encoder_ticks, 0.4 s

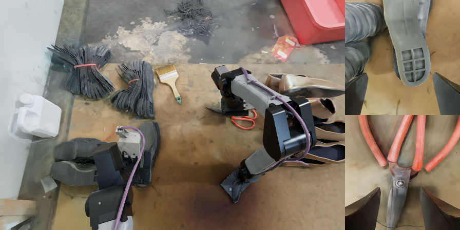R joints -21 100 63 -65 24 117, 233 -362 33, -32 -31 -90, -70 71 0, 47. L joints -24 82 73 -54 10 18, 282 84 162, 34 -34 -88, -70 -71 1, 77. Camera 167 13 821, 25 -21 -95, -64 -77 0
1808,3185,2765,1313,2318,3377,47,1775,2986,2878,1438,2162,2254,77

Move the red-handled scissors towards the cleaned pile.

1807,3206,2748,1340,2323,3376,48,1775,2986,2878,1438,2162,2254,77
